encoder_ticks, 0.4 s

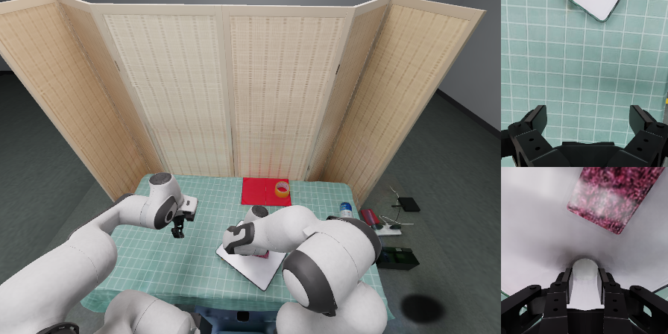R joints -16 6 52 -154 31 160 35, 329 21 73, -8 25 -96, -95 -30 0, 26. L joints -15 -36 18 -158 12 123 36, 343 268 243, 0 0 -100, -100 -4 0, 84. Camera -61 -51 1063, 69 4 -72, 7 -100 0
1871,2114,2636,298,2398,3864,2441,26,1874,1643,2258,254,2190,3445,2456,84

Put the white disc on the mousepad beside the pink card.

1873,2106,2637,292,2395,3866,2446,15,1874,1643,2258,254,2190,3445,2456,84
